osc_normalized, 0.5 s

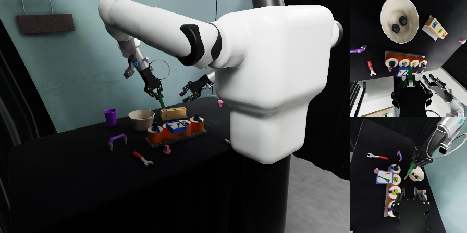R 447 -21 187, 39 69 -61, 87 -7 48, 32. L 479 89 197, -25 -38 -89, 32 -90 29, 15. Camera -438 532 525, 80 -46 -39, -50 -87 -1

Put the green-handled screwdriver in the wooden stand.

[0.015, 0.213, 0.022, 0.363, 0.328, -0.300, 0.13, 0.000, 0.000, 0.000, 0.000, 0.000, 0.000, 1.00]
